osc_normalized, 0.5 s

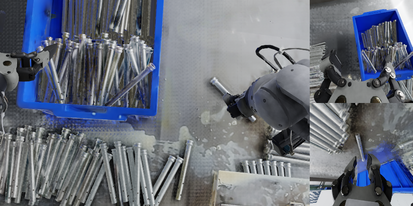R 414 -168 49, 11 14 -98, -65 76 4, 31. L 461 251 220, 81 -10 -58, -13 -99 -1, 121. Camera 248 -5 968, 16 1 -99, 9 -100 0

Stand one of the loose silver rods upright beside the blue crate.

[-0.003, 0.000, -0.040, -0.078, 0.012, 0.226, 0.50, 0.000, 0.000, 0.000, 0.000, 0.000, 0.000, -1.00]
